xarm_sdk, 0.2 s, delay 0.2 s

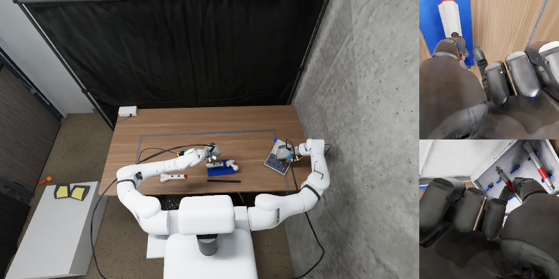R 472 -509 64, 19 -32 -93, -60 -79 15, 5, tips -55 -157 227, -54 -168 228, -30 -144 134, -9 -147 131, 10 -154 123. L 470 -39 130, 16 21 -96, 81 -59 0, 16, tips -58 155 221, -57 179 222, -30 153 127, -9 155 123, 10 161 115. Camera -190 -2 1392, 54 -2 -84, -5 -100 -1
right.set_servo_cartesian([471.5, -509.2, 63.9, 170.8, -19.7, -33.9])
right.set_gripper_position(45)
right.move_thumb(-55.0, -156.7, 226.7)
right.move_index(-54.0, -168.5, 228.1)
right.move_middle(-29.8, -144.2, 134.0)
right.move_ring(-9.2, -147.1, 130.7)
right.move_little(9.9, -153.6, 122.5)
left.set_servo_cartesian([470.2, -39.1, 130.2, 180.0, -15.5, 53.7])
left.set_gripper_position(142)
left.move_thumb(-58.2, 154.7, 221.3)
left.move_index(-57.1, 179.0, 222.4)
left.move_middle(-29.9, 153.2, 127.3)
left.move_ring(-9.0, 154.6, 123.4)
left.move_little(10.3, 160.6, 115.2)

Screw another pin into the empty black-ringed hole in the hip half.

right.set_servo_cartesian([471.6, -509.1, 63.8, 170.7, -19.8, -33.9])
right.set_gripper_position(22)
right.move_thumb(-55.1, -156.5, 226.8)
left.set_servo_cartesian([465.0, -43.8, 127.6, 180.1, -14.8, 70.8])
left.set_gripper_position(162)
left.move_thumb(-58.0, 155.1, 221.1)
left.move_index(-56.9, 178.6, 222.3)
